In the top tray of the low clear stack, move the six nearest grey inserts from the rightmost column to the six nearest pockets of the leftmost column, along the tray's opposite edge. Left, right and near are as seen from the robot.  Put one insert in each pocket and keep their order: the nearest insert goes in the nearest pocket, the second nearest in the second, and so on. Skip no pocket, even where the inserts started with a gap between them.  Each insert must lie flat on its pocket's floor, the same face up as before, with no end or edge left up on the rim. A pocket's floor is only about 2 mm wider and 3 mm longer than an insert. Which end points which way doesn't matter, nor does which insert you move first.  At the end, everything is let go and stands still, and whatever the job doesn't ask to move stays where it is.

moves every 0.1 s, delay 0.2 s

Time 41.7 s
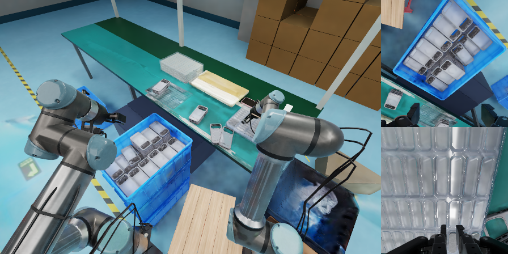C549 R592726450469591529433501426018 L420639376502587549400500504088

R595501430
R584502438502500499500
R572503446
R551504461
R534505474
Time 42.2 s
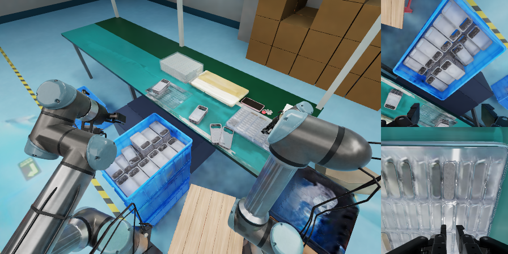C549 R619726429470591530433503426018 L420639376502587549400500504088

R520506485
R511506492
R505507496
R503507498
R501507499
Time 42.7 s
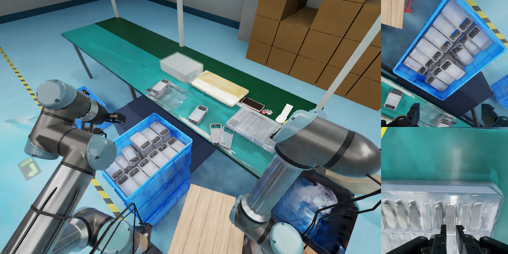C549 R627727422471591531433503426018 L420639376502587549400500504088

R501506499
R501504499
R501503500
R500502500
hold
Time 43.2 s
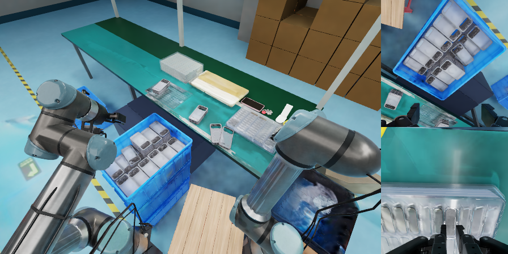C549 R627728422471591531433504426018 L420639376502587549400500504088

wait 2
R500503500
R500504500
R501505500
R501505500
R501504500
R501504500
R501503499
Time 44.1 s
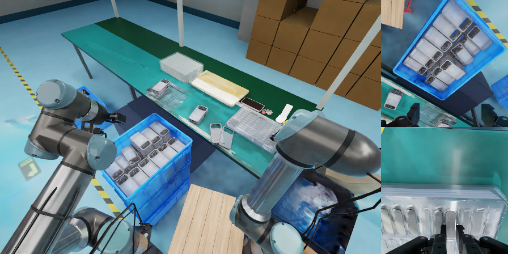C549 R627730422471590531433504426018 L420639376502587549400500504088

R500503499
R500502499
R500502499
R500502499
R500502499
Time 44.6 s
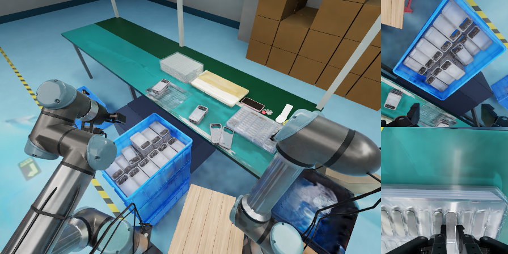C549 R627730422471590531433504426018 L420639376502587549400500504088

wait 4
R500501500499500500482
R500502500499500500482
R500501500499500500482
R500501499
R500499499500500500487
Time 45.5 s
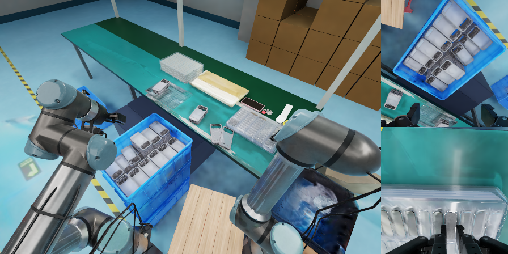C549 R627731422471590531433504426013 L420639376502587549400500504088

R500499499500500500487
R500499499500500500487
R500496499
R500492499
R494488503
R489484509
R472483524499500500490
R456484538
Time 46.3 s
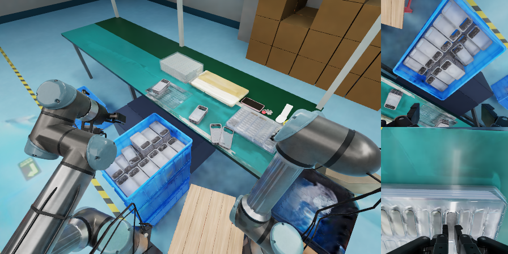C549 R627730422470590531433503426013 L420639376502587549400500504088

R438487552
R424492563499500501490
R415495570
R410497574499500501490
R409498575
